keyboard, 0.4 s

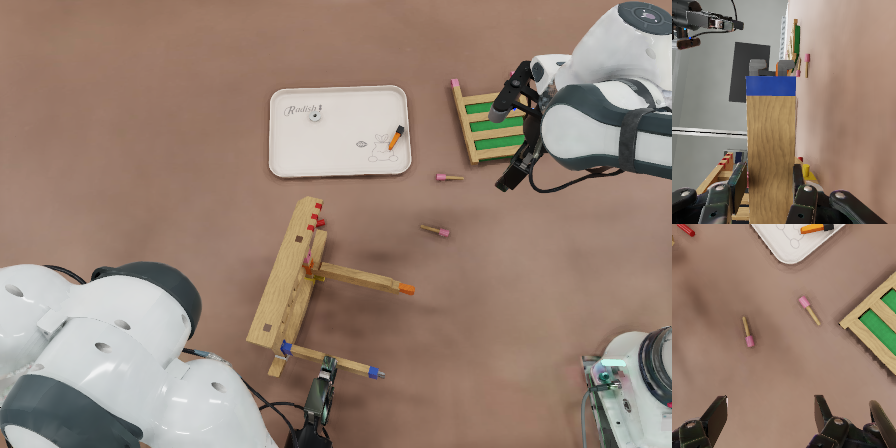R 288 840 408, -17 98 -9, 55 17 82, 73. L -34 945 88, 26 9 96, 6 99 -11, 38. Camera 1034, -2 94 35, 100 2 0

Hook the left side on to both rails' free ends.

R> d41 w23 k1 e3 l2 L> x38
